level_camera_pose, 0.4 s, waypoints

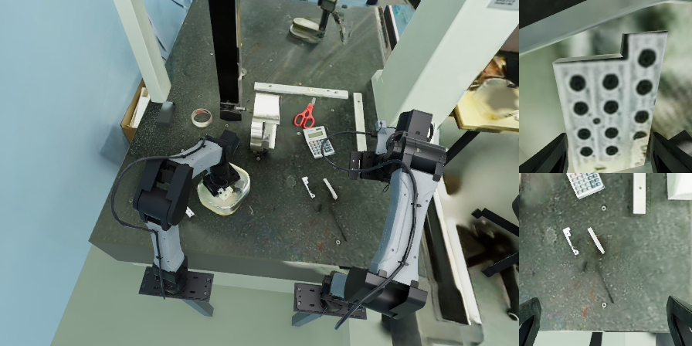R 302 627 397, 2 89 46, 100 2 -9, 98. L -105 894 480, 1 100 1, 77 -1 64, 63. Camera 932, 2 85 52, 100 -2 0
R575657349502589546600502491098 L474723370501600501577499564063

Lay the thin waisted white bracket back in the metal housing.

L473717370503600508577492563059
